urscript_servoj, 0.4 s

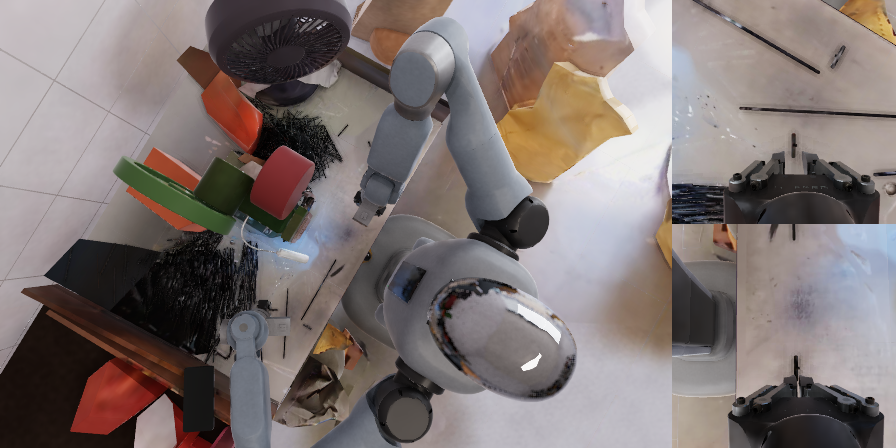R joints -120 -69 49 131 84 -19 8, 241 -125 14, -1 14 -99, 100 0 0, 4. L joints 147 22 -91 -116 17 -8 65, 335 281 14, 0 0 -100, -50 87 0, 21. Camera 272 3 1272, 2 -4 -100, -86 -51 0
servoj([-2.1030, -1.2019, 0.8574, 2.2884, 1.4588, -0.3356, 0.1397]) # right
rq_move(246) # right
servoj([2.5738, 0.3765, -1.5866, -2.0193, 0.2921, -0.1458, 1.1272]) # left
rq_move(204) # left

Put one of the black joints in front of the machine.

servoj([-2.1082, -1.2035, 0.8557, 2.2864, 1.4569, -0.3330, 0.1432]) # right
rq_move(255) # right
servoj([2.5793, 0.3820, -1.5846, -2.0150, 0.2960, -0.1416, 1.1219]) # left
rq_move(215) # left
